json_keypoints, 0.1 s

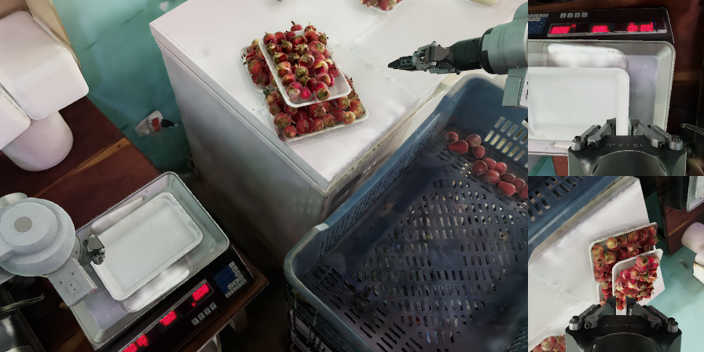R 737 -142 371, 36 64 -68, -38 77 52, 13. L 334 378 186, 15 11 -98, -74 67 -4, 19. Camera 153 26 979, 46 7 -88, 14 -99 0
{"right": {"points": [693.0, -218.2, 452.0, 743.1, -154.3, 362.1, 730.4, -128.8, 379.4]}, "left": {"points": [315.8, 365.3, 303.5, 319.9, 391.5, 184.9, 348.7, 365.4, 186.5]}}

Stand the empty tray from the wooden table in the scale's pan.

{"right": {"points": [693.0, -218.2, 452.1, 743.2, -154.5, 362.0, 730.3, -128.5, 379.5]}, "left": {"points": [330.2, 359.2, 336.6, 335.2, 385.7, 218.1, 364.3, 358.9, 219.9]}}
